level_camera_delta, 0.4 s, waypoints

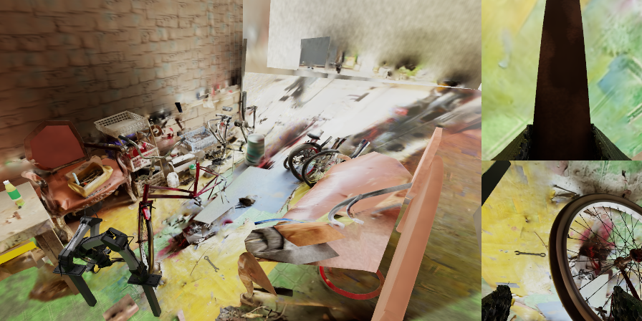R -913 1439 987, 27 92 27, -74 1 68, 69. L -1168 1820 1221, 0 100 7, 100 0 -1, 36. Camera 2013, 0 53 85, 100 0 0

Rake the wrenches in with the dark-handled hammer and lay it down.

R491514492507489496499 L493498448488501500464
